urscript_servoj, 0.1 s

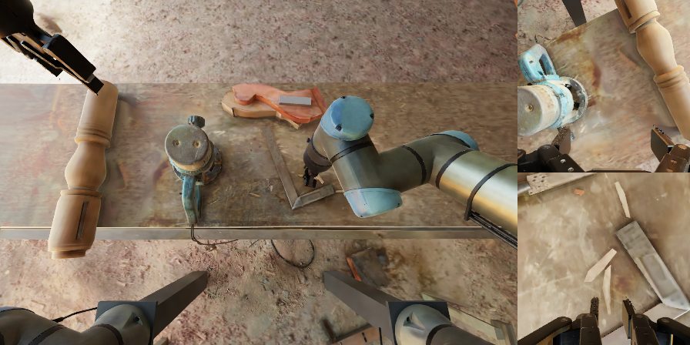R joints 108 -74 116 -132 -90 -57, 441 -113 54, 0 0 -100, -97 24 0, 27. L joints 71 -87 84 -87 -90 7, 529 363 348, -1 0 -100, 42 91 0, 84. Camera 258 32 669, 28 0 -96, 0 -100 0
servoj([1.8890, -1.2955, 2.0198, -2.3081, -1.5724, -0.9945]) # right
rq_move(176) # right
servoj([1.2444, -1.5151, 1.4575, -1.5162, -1.5791, 0.1223]) # left
rq_move(9) # left

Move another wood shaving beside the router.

servoj([1.8783, -1.2858, 2.0268, -2.3227, -1.5725, -1.0165]) # right
rq_move(11) # left
